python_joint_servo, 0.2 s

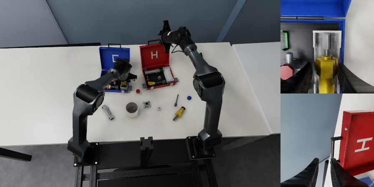R joints 13 120 -108 14 35 83, 568 -129 228, 70 30 -65, -67 -6 -74, 20. L joints -29 120 -89 14 54 -35, 413 94 37, 24 -1 -97, -12 -99 -1, 40. Camera -153 26 922, 47 -3 -88, -5 -100 0
right.servo_j([0.221, 2.092, -1.885, 0.241, 0.609, 1.457])
right.gripper.move(0.020)
left.servo_j([-0.508, 2.090, -1.562, 0.251, 0.944, -0.606])
left.gripper.move(0.040)

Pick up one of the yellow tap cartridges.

left.servo_j([-0.508, 2.085, -1.556, 0.255, 0.917, -0.623])
left.gripper.move(0.041)
